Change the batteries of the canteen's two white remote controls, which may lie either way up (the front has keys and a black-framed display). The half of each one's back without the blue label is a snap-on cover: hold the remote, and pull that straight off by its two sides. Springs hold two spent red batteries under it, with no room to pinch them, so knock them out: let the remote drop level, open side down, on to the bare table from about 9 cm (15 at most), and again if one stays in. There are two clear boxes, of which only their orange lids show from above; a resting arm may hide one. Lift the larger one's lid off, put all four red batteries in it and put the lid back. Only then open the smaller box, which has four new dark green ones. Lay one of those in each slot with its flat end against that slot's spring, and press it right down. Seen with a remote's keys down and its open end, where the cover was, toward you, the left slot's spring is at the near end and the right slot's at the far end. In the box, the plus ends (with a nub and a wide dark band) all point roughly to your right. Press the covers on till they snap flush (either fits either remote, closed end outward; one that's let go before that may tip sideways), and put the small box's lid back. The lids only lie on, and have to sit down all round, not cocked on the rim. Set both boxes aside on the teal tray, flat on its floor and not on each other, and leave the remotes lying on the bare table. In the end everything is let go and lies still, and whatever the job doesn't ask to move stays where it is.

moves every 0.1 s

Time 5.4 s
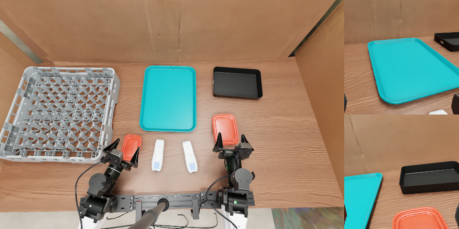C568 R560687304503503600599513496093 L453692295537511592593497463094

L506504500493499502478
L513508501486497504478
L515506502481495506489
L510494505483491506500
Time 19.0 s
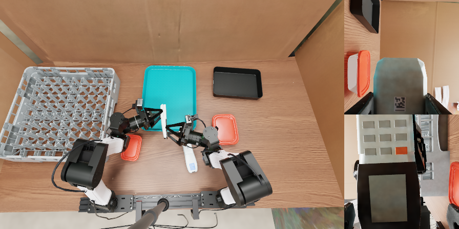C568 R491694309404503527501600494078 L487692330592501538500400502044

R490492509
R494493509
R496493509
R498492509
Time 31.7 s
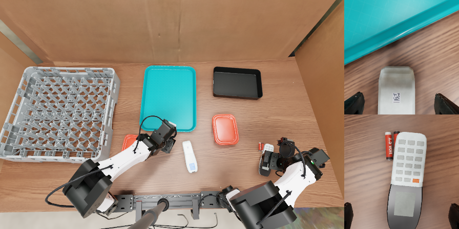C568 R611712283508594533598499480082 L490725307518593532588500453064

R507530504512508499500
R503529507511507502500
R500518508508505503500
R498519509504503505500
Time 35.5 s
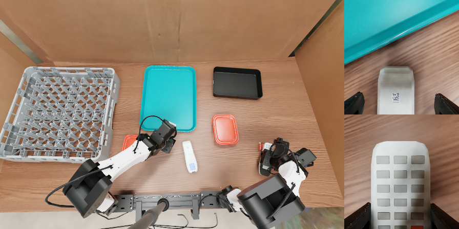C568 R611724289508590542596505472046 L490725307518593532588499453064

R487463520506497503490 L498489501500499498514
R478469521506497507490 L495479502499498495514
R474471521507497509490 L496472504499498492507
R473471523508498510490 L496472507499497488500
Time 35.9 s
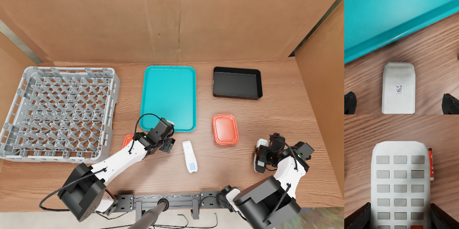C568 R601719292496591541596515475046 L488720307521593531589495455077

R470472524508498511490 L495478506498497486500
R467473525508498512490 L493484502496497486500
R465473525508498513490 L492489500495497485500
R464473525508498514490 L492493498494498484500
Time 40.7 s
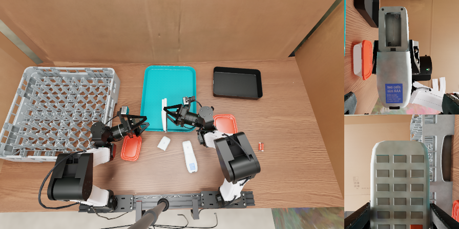C568 R489693331405502530501600497046 L472690319593500538500400501077

R500498500 L501506498
R500498500 L501502500
hold
hold
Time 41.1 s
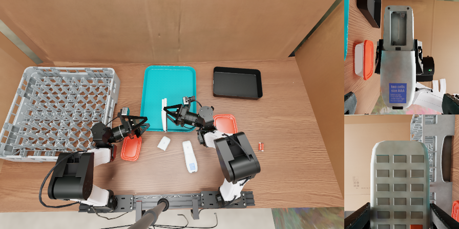C568 R489693332405502530501600498046 L472691319592501539500400502077

hold
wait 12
L512501500500501500500
L525502500500502499500
L531502502
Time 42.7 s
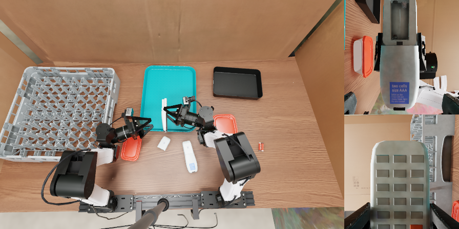C568 R489693332405502530501600498046 L476692318593500536500400501077

L527501506
L521497509500497499500
L512494511501497499500
L509493512502497499500
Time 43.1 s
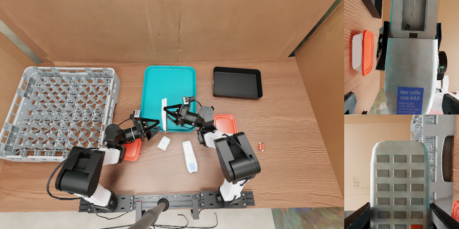C568 R489692332405502530501600498046 L485695317594501534500400505077

L509492512503497499500
L511492510503498499500
L510491510503498499500
L509491510503498499500
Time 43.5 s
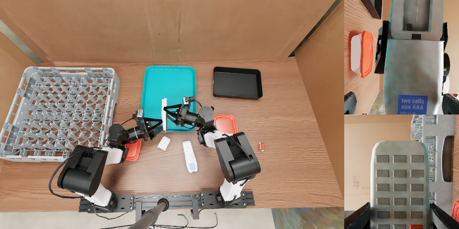C568 R489692332405502530501600498046 L488695317594501535500400504077

L509491510503498499500
L509492510503498499500
L507492510502498499500
L504491510502498499500
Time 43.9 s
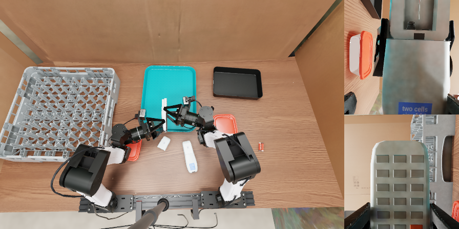C568 R489692332405502530501600498046 L490695317594501535500400504077

L502491510503498499500
L501491509503499499500
L501492508
L501491508
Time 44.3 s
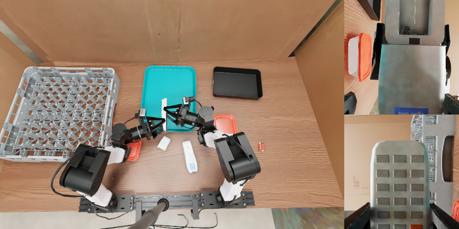C568 R489692332405502530501600498046 L491694318593501536500400504077

L501493506
L500497503
L500499502
hold
hold
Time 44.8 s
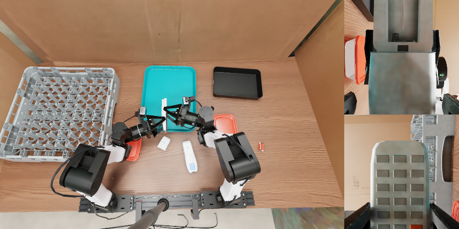C568 R489692332405502530501600498046 L491692320593500536499400502077

L499500500499500500460
L499501500499500500460
L499500500500500500460
L499501500499500500460
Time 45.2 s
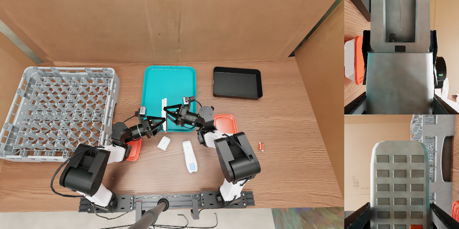C568 R489692332405502530501600498046 L491692320593499536499400501053

L499502500499500500460
L499501500499500500460
hold
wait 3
R500499500500500501524
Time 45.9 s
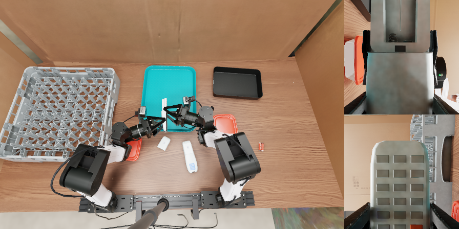C568 R489692332405502530501600498047 L491692320593499536499400501053

R500499500500500501524
R500500500500500500521
R500504499
R500504499
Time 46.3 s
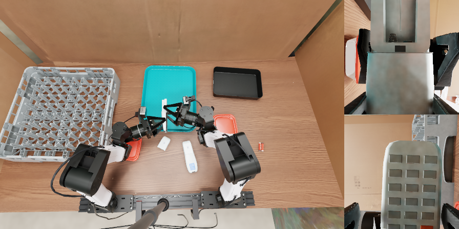C568 R489692332405501530501600498069 L491693320593500536499400504053

R500502499
R500502499
R513502500
R525501502
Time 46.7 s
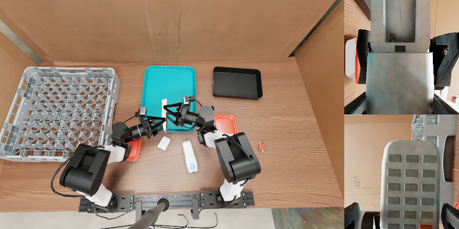C568 R490691332405501530501600498069 L491693320593500536499400504053

R533502500
R536504498
R535504490500501492500 L496503492504502507490
R535505484500503484500 L491507485506504514490
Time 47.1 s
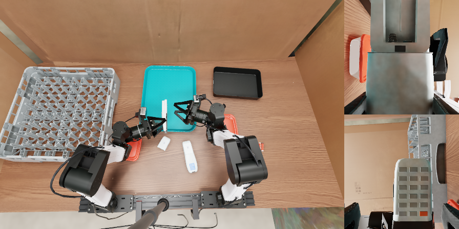C568 R502692334406508534505599491069 L491696319593506535503400508053

R535496481507504479500 L488503477512507518490
R535490484515504477500 L486495473519510519490
R536491489517504475500 L488497471521512520490
R537491496518505474500 L489497472522513520490
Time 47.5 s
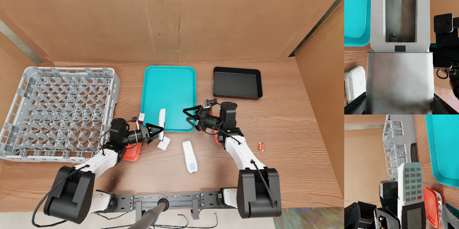C568 R513691326412530538527595487069 L486702309592528527527404508053

R538489500519505472500 L490493476525514519490
R539490501517505472500 L491489481527515518490
R540492501515506471500 L491490484527514519490
R541494501514506471500 L489493486525513520490
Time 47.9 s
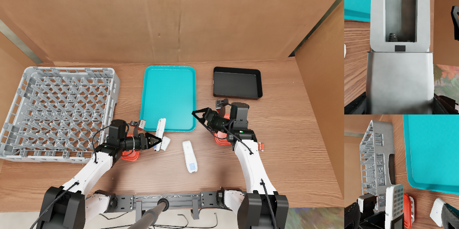C568 R525688323425547546550586493069 L483704299588545517547412492053

R542495500512507471500 L489495486524512520490
R543496500510507471500 L489497487523512520490
R544496499508507471500 L489498485521512521490
R544496499507508471500 L490500484519512522490
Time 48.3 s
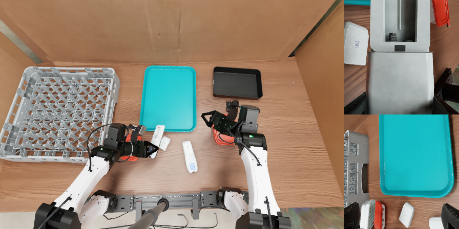C568 R537685321444561555571570494069 L478706292577562515563427475053

R545496498506508471500 L489500484518512522490
R545496497505509471500 L488501484517511522490
R546496497504509472500 L488501484516511522490
R547496496503509472500 L487502484515510522490
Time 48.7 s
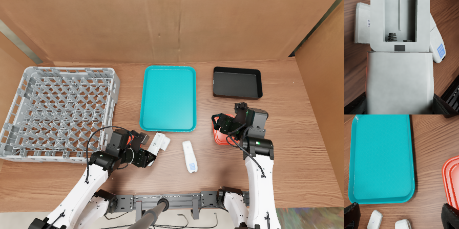C568 R547683319464569562585552492069 L475709285565575514573444460053

R548496495503509472500 L486503484514509522490
R547496494503510472500 L485504484514509523490
R547496493502510472500 L484506482513508523490
R547497492501510472500 L483507482512507524490
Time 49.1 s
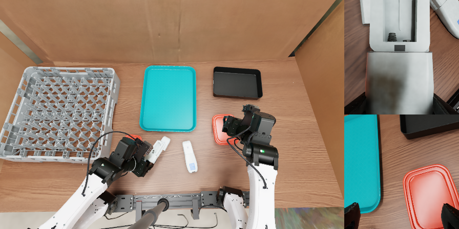C568 R561680316492572569596525486069 L472710277546587516577470443053

R548500491499511472500 L482510482511506523490
R548501490499511472500 L481513483510505522490
R535504493498508480500 L481518487509502519490
R522511494496505488500 L481523489507500517490
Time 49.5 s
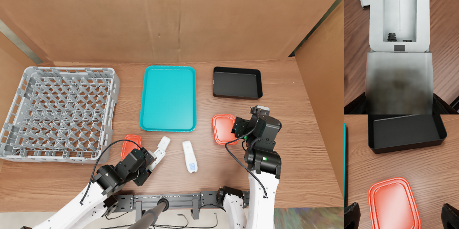C568 R572675315514567573598503478069 L470714271531593521574491433053

R512516496495503495500 L483527493505498513490
R509517497495503498500 L487529497504497508490
R507516498495502499500 L491531499502496505490
R506515499496502500500 L492532498500497504490
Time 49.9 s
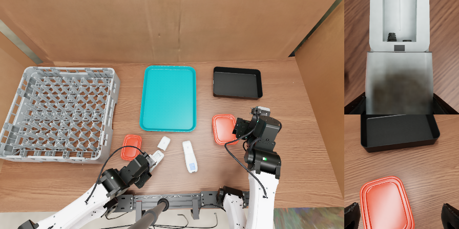C568 R574676314518568571597499477069 L468722270525594525574499433053

R504513499496501500500 L492525496499497504490
R502510500497501500500 L492522495499498503490
R501506501 L494520496500498502490
R500503501 L494520496499498503490
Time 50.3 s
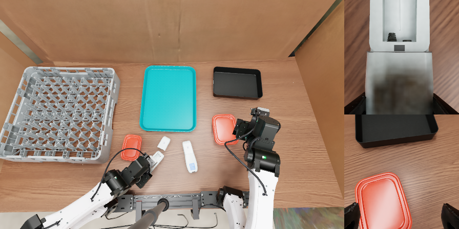C568 R575679314519570569597498476069 L467728270524594526574499433053

L493517495498498503490
L494514496499498503490
L494514496499498502490
L494514496499498502490
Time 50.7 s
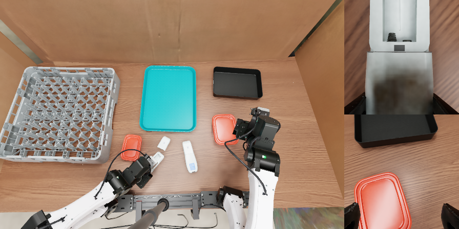C568 R575679314519570569597498475069 L467732270524594525574499433053

L493515495499498503490
L493514496499498503490
L493511496499498503490
L494508496499498502490
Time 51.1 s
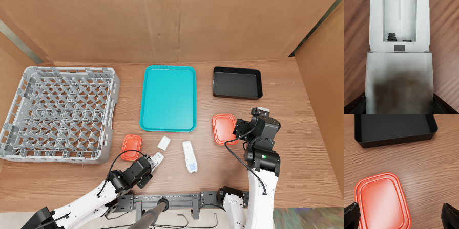C568 R575679314519570569597498475069 L467734270523594525575500433053

L494506496
L494505496
L494505496
L495505497
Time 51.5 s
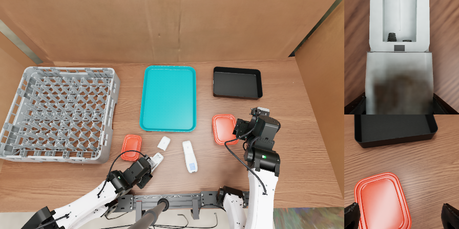C568 R575679314519570569597498475069 L466735270523594525575500434053

L496504497
L497503498
L497503498
L497503498
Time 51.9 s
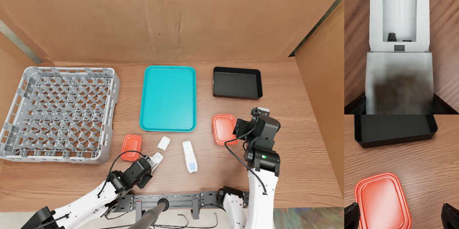C568 R575679314519570569597498475069 L466735270522594525576500435053

L497503498
L497503498499500501520
L497503497499500501520
L497502498499500501517
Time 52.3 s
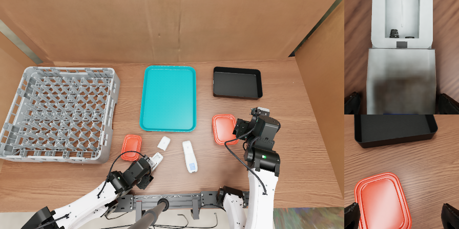C568 R575679314519570569597498475069 L466735270521594526576500435071

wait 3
L505492503501501498500
L510484507503501496500
L509473506503501496500
L509463506503501496500
